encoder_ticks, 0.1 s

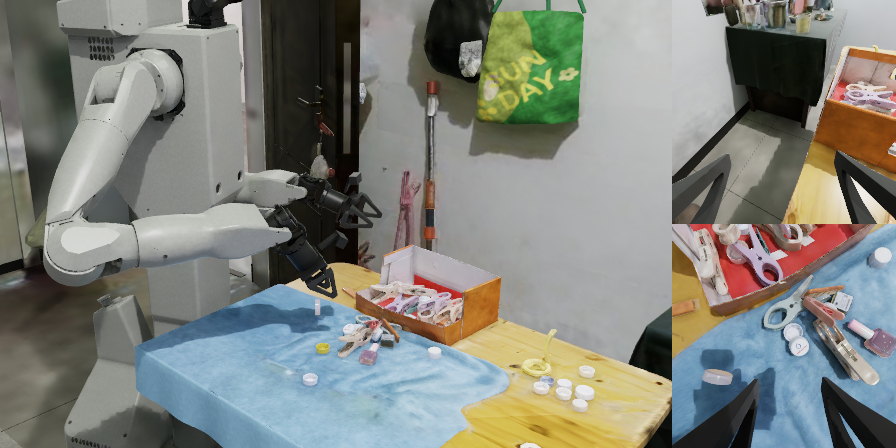R joints -10 -55 38 121 -63 -53 -18, 470 -157 121, 44 36 -82, 59 -81 -4, 52. L joints -31 3 2 -127 3 25 0, 450 248 155, 95 2 -32, 1 -100 -1, 90. Camera 1060 -1711 889, -32 88 -34, 94 35 0
1935,1427,2485,3421,1326,1447,1846,52,1700,2083,2074,604,2083,2337,2042,90

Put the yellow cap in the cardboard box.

1847,1342,2575,3386,1213,1437,1807,52,1700,2082,2071,602,2081,2339,2041,89
